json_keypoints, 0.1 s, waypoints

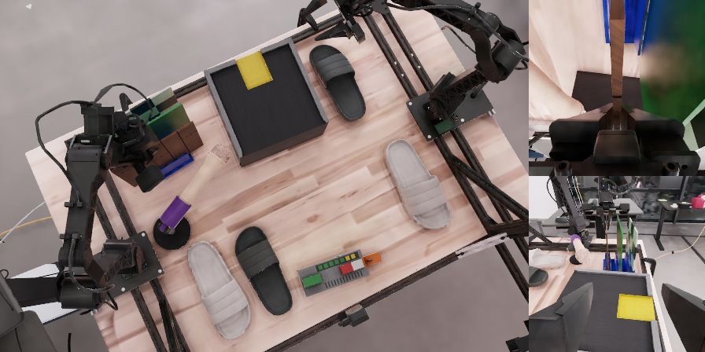R 263 -176 319, -4 96 -28, 100 4 0, 59. L 197 270 210, 6 -54 -84, 99 11 0, 5. Camera -164 170 1386, 16 -9 -98, -45 -89 1
{"right": {"points": [267.7, -291.2, 352.6, 223.1, -177.7, 319.4, 302.2, -174.3, 319.2]}, "left": {"points": [190.1, 334.2, 310.6, 209.2, 271.0, 209.6, 184.4, 268.4, 209.7]}}

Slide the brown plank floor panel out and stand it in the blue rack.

{"right": {"points": [268.0, -291.4, 352.0, 222.9, -177.9, 319.1, 302.5, -174.2, 319.3]}, "left": {"points": [190.3, 334.1, 310.6, 219.0, 272.2, 209.5, 174.9, 267.3, 209.6]}}
